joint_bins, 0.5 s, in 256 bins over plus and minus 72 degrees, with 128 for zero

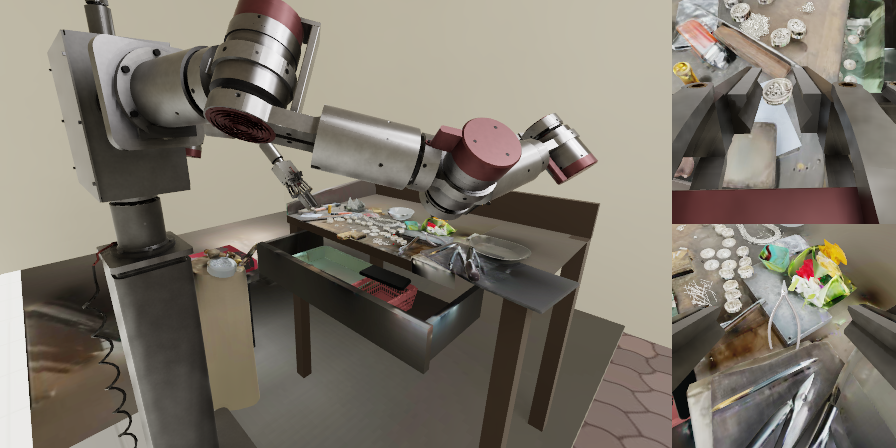R joints 150 -35 -107 -38 93 90 -71, 586 -415 265, 37 66 -65, 87 -49 0, 82. L joints 19 61 -15 -64 -103 45 41, 541 115 199, 17 -69 -70, -97 -23 -1, 23. Camera -225 -849 517, 65 70 -31, 73 -68 -1

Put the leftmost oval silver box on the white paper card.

128 128 128 128 128 128 128 255 129 129 127 130 127 128 131 40
